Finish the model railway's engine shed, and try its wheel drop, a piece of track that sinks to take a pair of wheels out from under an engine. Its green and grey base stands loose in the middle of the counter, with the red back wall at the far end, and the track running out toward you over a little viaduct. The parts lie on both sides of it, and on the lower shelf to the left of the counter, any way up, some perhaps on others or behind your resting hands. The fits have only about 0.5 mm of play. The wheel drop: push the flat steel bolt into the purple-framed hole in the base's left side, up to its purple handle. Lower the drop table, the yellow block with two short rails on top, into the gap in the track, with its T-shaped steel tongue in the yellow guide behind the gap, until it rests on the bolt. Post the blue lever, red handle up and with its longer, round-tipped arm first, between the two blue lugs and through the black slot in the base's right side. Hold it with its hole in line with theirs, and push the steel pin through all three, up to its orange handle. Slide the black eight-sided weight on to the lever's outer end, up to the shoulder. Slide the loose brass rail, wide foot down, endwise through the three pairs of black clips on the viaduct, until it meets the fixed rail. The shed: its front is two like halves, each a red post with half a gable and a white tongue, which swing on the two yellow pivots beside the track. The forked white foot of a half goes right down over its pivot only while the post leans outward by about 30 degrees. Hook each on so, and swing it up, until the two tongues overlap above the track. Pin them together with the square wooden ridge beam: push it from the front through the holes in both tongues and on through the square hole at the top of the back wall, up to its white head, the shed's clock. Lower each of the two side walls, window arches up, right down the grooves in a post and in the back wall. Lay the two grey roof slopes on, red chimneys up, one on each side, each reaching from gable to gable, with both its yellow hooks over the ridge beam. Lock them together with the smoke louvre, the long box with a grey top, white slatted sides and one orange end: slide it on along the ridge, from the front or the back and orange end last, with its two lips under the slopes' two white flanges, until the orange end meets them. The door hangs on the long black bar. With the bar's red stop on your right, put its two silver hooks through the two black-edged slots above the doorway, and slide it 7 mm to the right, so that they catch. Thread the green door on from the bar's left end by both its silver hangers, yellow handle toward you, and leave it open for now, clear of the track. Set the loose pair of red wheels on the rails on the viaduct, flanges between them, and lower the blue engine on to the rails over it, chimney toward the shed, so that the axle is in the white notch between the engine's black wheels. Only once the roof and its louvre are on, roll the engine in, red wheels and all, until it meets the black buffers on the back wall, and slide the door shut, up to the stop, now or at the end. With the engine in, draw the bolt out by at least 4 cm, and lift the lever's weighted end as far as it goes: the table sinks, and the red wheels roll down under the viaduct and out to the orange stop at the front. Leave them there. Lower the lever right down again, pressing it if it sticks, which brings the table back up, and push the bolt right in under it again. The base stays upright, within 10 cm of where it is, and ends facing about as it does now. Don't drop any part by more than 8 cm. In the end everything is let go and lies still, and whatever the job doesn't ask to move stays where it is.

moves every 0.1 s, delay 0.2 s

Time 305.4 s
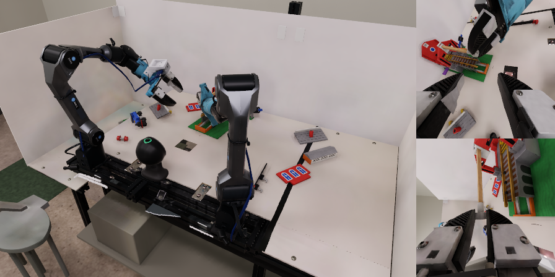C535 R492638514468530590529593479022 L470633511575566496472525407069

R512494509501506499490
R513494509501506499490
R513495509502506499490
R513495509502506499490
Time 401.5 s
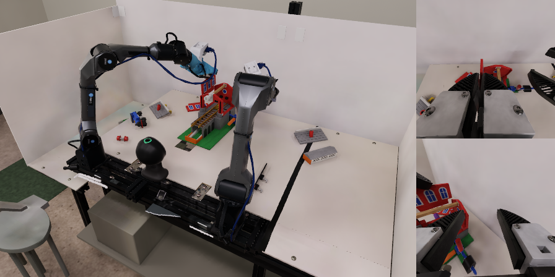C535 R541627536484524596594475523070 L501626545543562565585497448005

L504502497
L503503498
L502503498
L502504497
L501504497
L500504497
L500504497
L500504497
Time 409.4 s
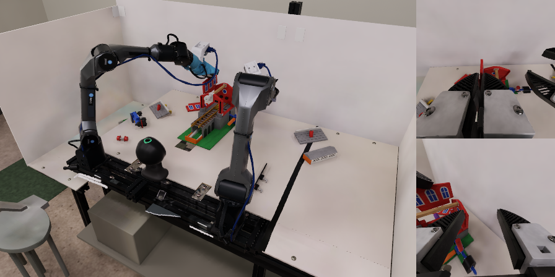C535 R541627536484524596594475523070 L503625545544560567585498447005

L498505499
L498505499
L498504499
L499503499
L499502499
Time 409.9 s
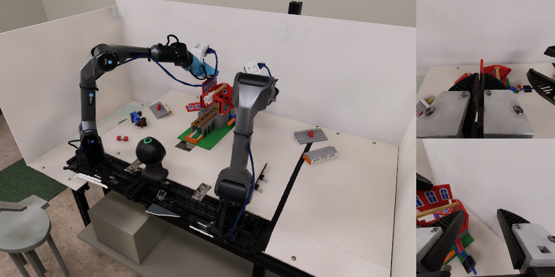C535 R541627536484524596594475523070 L502626545543561567585498447005

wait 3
L499497500500500499496
L499495500
L499494501499500498496
L499492501
L499491501
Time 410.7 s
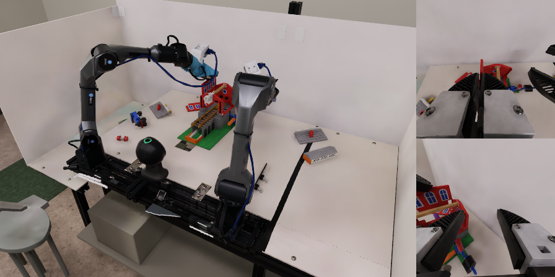C535 R541627536484524596594475523070 L502627544543561567585498447005

L499489501499500497496
L499489502
L499490502
L500491501
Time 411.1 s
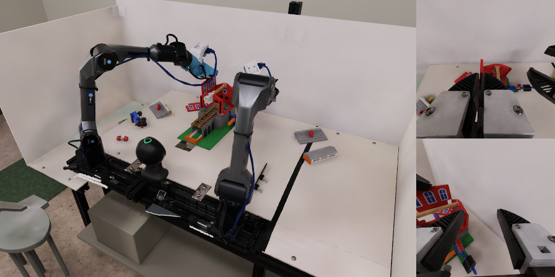C535 R541627536484524596594475523070 L501626544543562566585497447005

L501493501
L501493502
L501493502
L500495502
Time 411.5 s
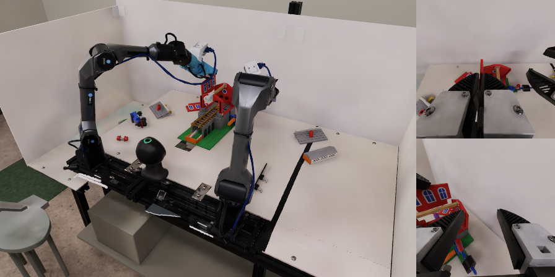C535 R541627536484524596594475523070 L501625544544562566585496447005

L500497501
hold
hold
hold
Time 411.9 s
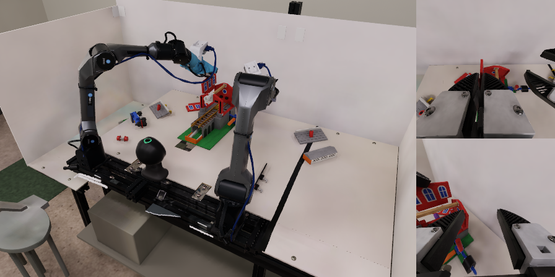C535 R541627536484524596594475523070 L502624544544561566585495447005

hold
L501502500501500501496
L502505500501501502496
L501506501
L501507501
L501508501
L501508501
L502508500
L502508500
L503509499
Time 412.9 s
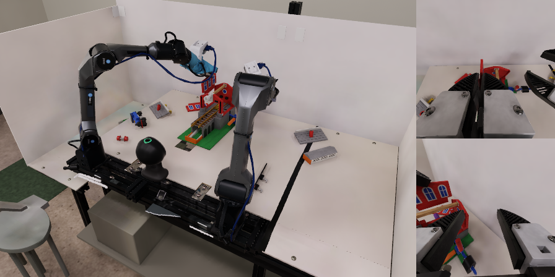C535 R541627536484524596594475523070 L501624545544561566585496447005

L503509499
L503508499
L504508498
L504508497
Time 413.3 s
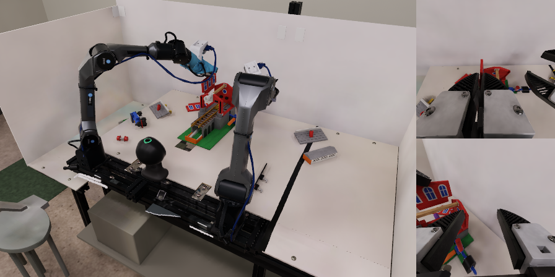C535 R541627536484524596594475523070 L501624545544560566585496447005

L505508497
L505507497
L505507496
L505506496
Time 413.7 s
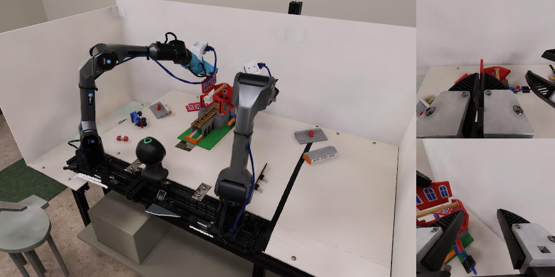C535 R541627536484524596594475523070 L502624545544561566585496447005

L505505497
L503506498
L502506499
L501506499
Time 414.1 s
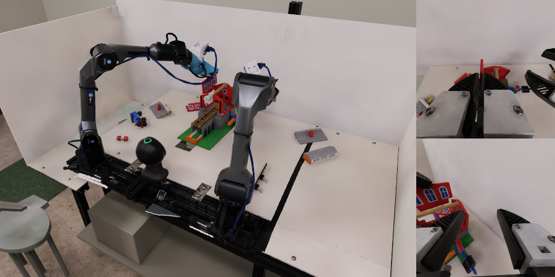C535 R541627536484524596594475523070 L502625545544561566585496447005

L501507499
L500507499
L500507499
L499506499
L498505499
L498505499
L498504499
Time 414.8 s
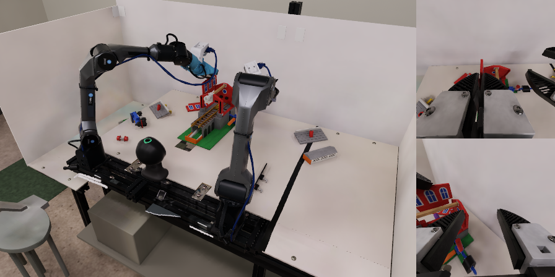C535 R541627536484524596594475523070 L502625544544561566585497447005

L498504499
L498504499
L498503499
L499503499
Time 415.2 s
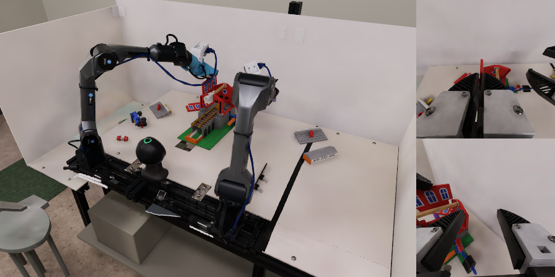C535 R541627536484524596594475523070 L502626545544561566584497446005

L499502499
hold
hold
hold
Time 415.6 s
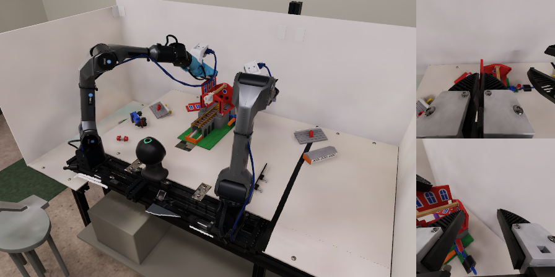C535 R541627536484524596594475523070 L502627544544561566584497447005

hold
L501500499502500501496
L501500499503500503496
L501501499502500503496
hold
L500502501
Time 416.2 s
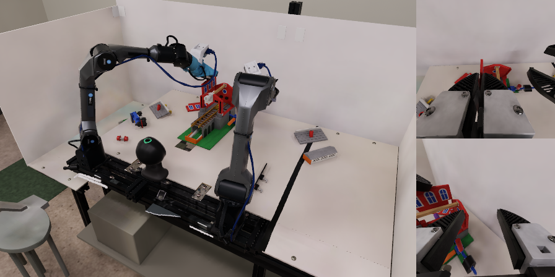C535 R541627536484524596594475523070 L502626544543560567584499446005

L501502501
hold
L501502501
L501502500
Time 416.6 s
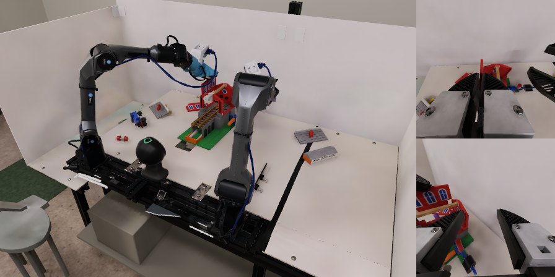C535 R541627536484524596594475523070 L502626544543560567584499447005

L501502500
L500502500
hold
hold
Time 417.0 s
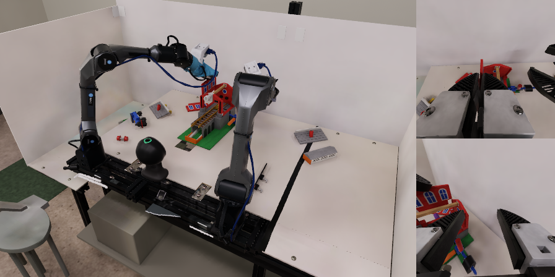C535 R541627536484524596594475523070 L502626544542561567585500447005

hold
L500501500
L501501500499499500496
hold
L501500500499498500496
L500500500498498501496
L500500501
L500501501498499501496
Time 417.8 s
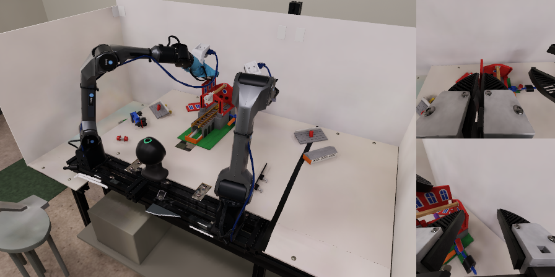C535 R541627536484524596594475523070 L502627544541561567585501448005

L501501502498500501496
L501501502
L500501502
L500500502498500499496
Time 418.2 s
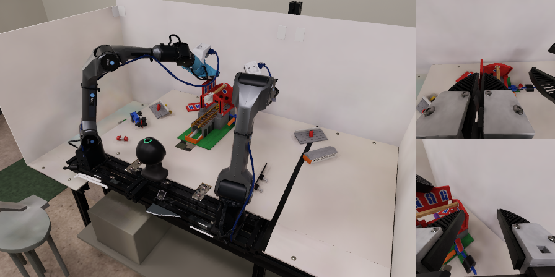C535 R541627536484524596594475523070 L502627544540563566585501448005

L500499502
L500499502499501499496
hold
L501499501
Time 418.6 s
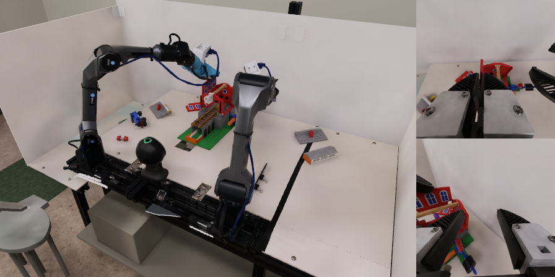C535 R541627536484524596594475523070 L502628544540564565585500448005

L502498500
L502498499500502499496
L502499499
L502500500
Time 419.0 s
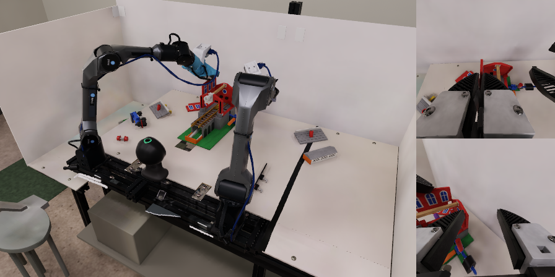C535 R541627536484524596594475523070 L502628544540565565585500447005

L502501501
L501501501500500501496
L500502500
L500503501
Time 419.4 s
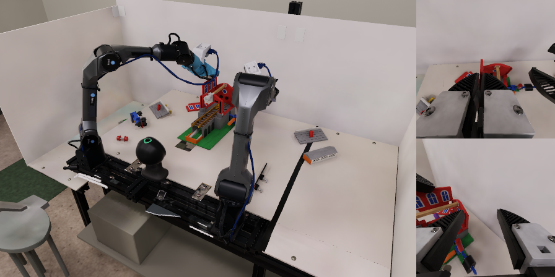C535 R541627536484524596594475523070 L502628545541564564584500446005

L501504501499500501496
L501504501498499501496
L501505501
L501506501
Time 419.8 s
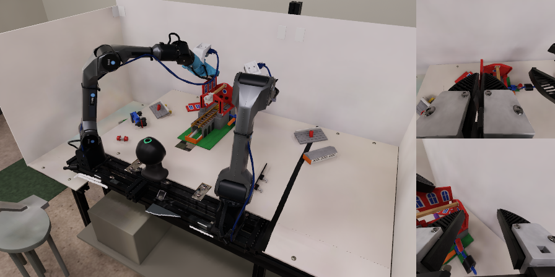C535 R541627536484524596594475523070 L503627545541565564584500446005

L501508501
L501509501
L500509501
L500509501
L501509500
L501508500
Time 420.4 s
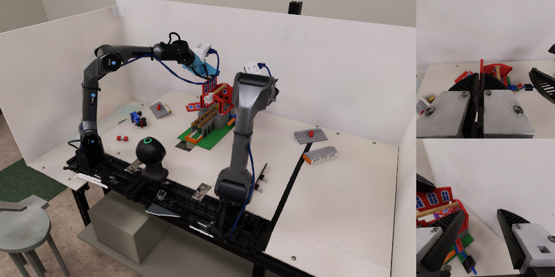C535 R541627536484524596594475523070 L503628545541565564585499447005

L501507500
L500505500
L500503500
hold
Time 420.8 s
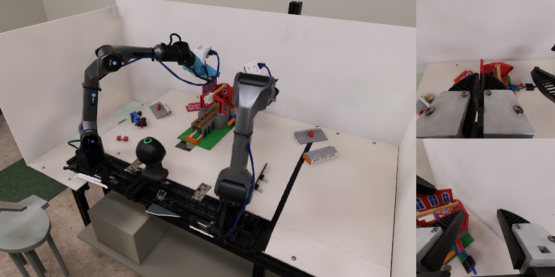C535 R541627536484524596594475523070 L503629545540566564585499447005

hold
hold
L500508500
L500515501
L500516501
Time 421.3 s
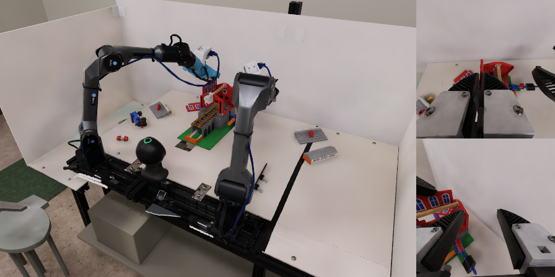C535 R541627536484524596594475523070 L503630545540566564585500447005

L500515501
L500513501
L500511501
L500510501
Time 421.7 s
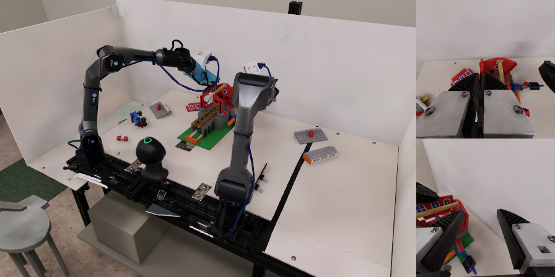C535 R541627536484524596594475523070 L503636545540566564585500447005

L500509501
L500508501
L500509501
L500508501
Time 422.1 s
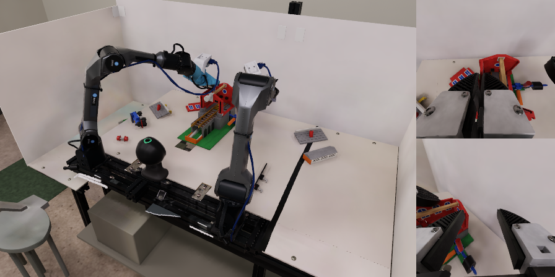C535 R541627536484524596594475523070 L503639545540566564585500447005

L500505501
L500503501
hold
hold
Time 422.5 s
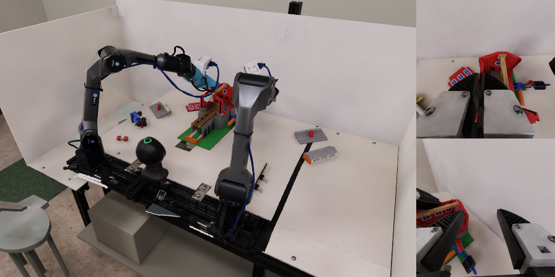C535 R541627536484524596594475523070 L503641545540566564585500447005

L500501501500500501514
L500501501500500501514
L500501501500500501510
hold
hold
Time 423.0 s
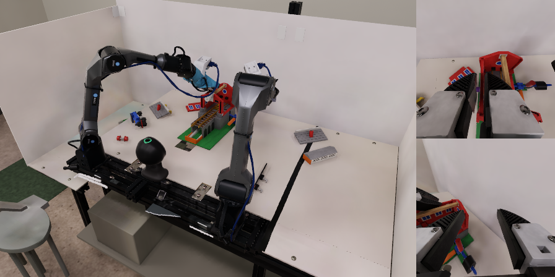C535 R541627536484524596594475523070 L502641546540566564585500447016

L501499499
hold
L495490490
L490482481
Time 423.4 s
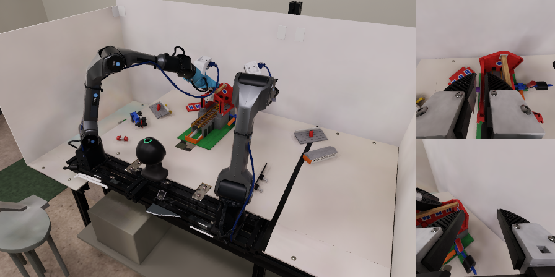C535 R541627536484524596594475523070 L503641546540566564585500447017

L485467480498502501500
L480455482497504501500
L478463502496510505540
L478474520495515507540
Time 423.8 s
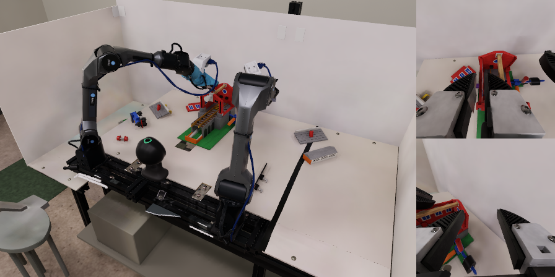C535 R541627536484524596594475523070 L501636541540567562584501445017

L476494532496519510540
L475509533496521512533
L477523528496520512521
L478531524495520512508
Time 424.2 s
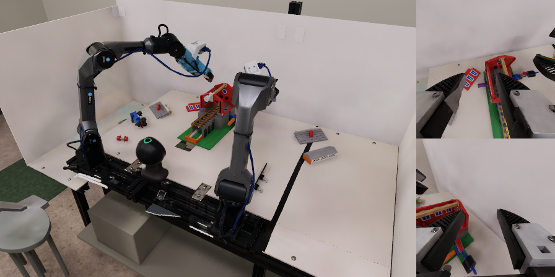C535 R541627536484524596594475523070 L495627548545572552573503432069

L483528517496515509500
L483528515496515507500
L482530514495514506500
L483530514495515506500
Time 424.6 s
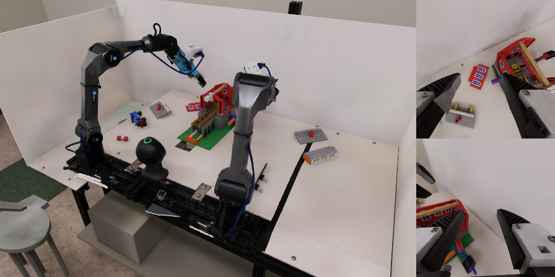C535 R541627536484524596594475523070 L489636556545580540558508419083

L481533513494515505500
L482533511494515503500
L484529508494513502500
L487522505495510501500
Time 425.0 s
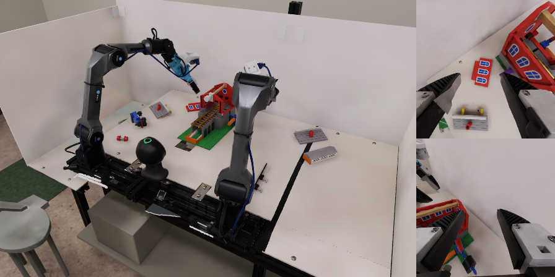C535 R541627536484524596594475523070 L483648561546585527541507409083

L493517503496507500500
L499514501497505499500
L501513501497504499500
L501511501498503499500
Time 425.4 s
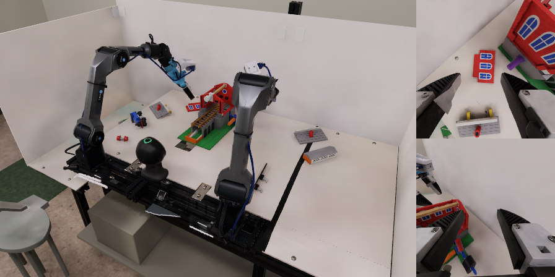C535 R541627536484524596594475523070 L479655564546587519531504405083

L500509501
L499507501498501499500
L499507502
L499507503498500499500
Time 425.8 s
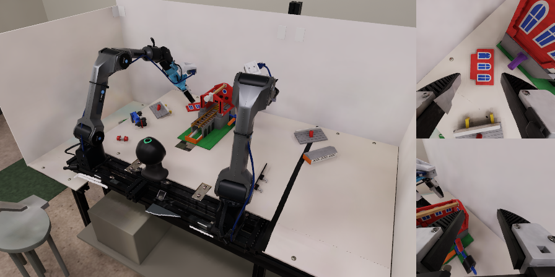C535 R541627536484524596594475523070 L480660564547587515526502404083

L500506503
L500502502
hold
L499498502
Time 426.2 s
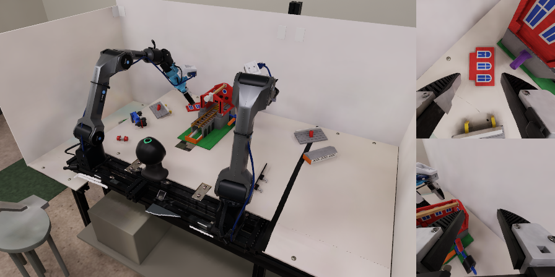C535 R541627536484524596594475523070 L480663564547587513525501403083

L499498502
L499498502
L499498502
L499498501
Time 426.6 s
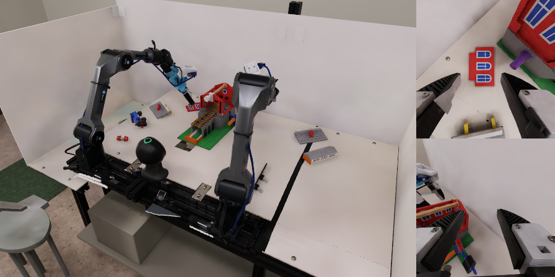C535 R541627536484524596594475523070 L480663564548587512525500403083

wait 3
L504507501
L508513501500501500500
L509516502
L509517501
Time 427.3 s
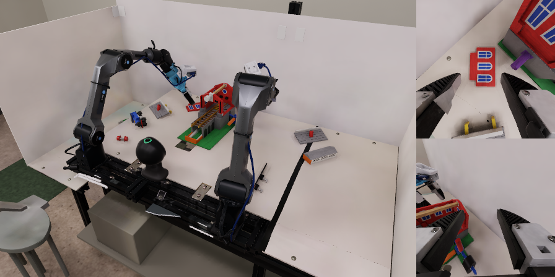C535 R541627536484524596594475523070 L480663565548587513526500403083

L509514500
L509511500
L508509500
L507507499
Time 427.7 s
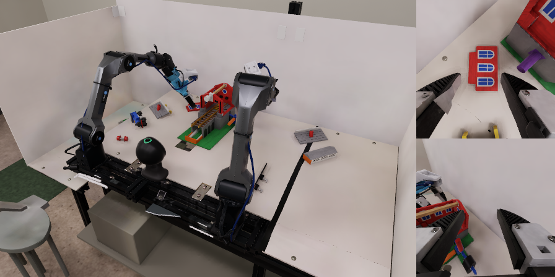C535 R541627536484524596594475523070 L481669566548587512526499404083

L507507499
L508507499
L508508499
L507507498
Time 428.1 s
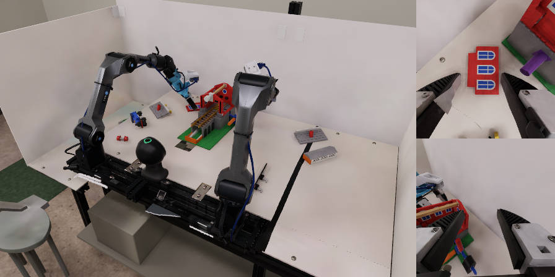C535 R541627536484524596594475523070 L483671566548587513526500404083

L505505498
L504503498
L504502498
L504501498
